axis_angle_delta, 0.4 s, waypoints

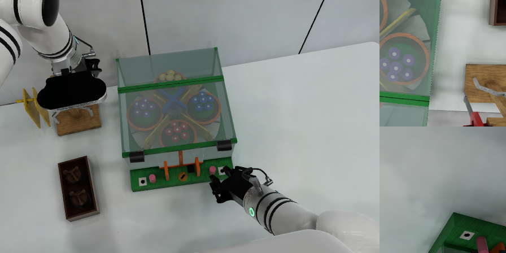R 308 -71 77, 60 24 -76, -38 93 0, 26. L 542 169 153, 29 1 -96, -5 100 0, 16. Camera 103 35 782, 42 -8 -90, -19 -98 0

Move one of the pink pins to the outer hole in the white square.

right rotation: -0.46 0.29 0.84 0.1; gripper: 2.5
left position: 0.0 -0.3 0.0; rotation: -0.50 0.16 -0.85 0.3; gripper: 1.5
